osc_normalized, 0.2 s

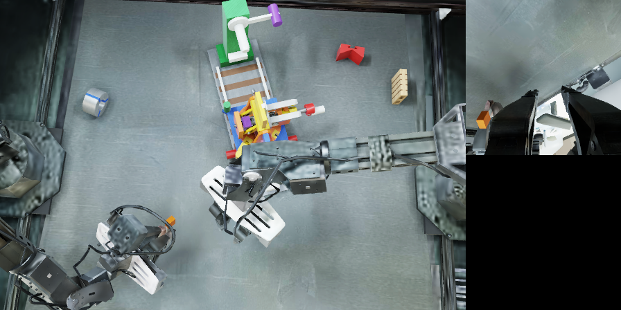R -120 10 130, -35 9 -93, -65 -75 17, 23. L -121 126 84, 55 -60 -58, 62 76 -19, 1. Camera -184 7 948, 25 1 -97, 5 -100 1

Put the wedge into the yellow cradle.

[0.000, 0.000, 0.000, 0.000, 0.000, 0.000, 0.27, -0.062, -0.134, -0.030, -0.011, -0.001, -0.011, 1.00]
